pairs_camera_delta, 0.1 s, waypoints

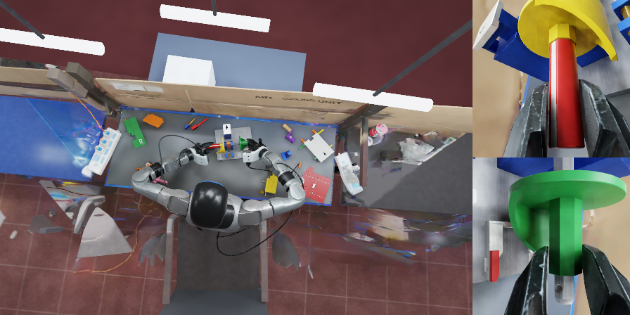R 58 -72 1221, -56 -49 66, -6 -78 -63, 21. L -114 -56 1221, 83 -39 41, 8 80 60, 19. Camera 1270, 0 -15 -99

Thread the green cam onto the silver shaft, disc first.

R: position x=-10 y=+0 z=-1 rotation rx=-0.2 ry=-0.5 rz=-0.5 grip=-21 | L: position x=+0 y=+0 z=+0 rotation rx=-0.3 ry=+0.3 rz=+0.0 grip=-19
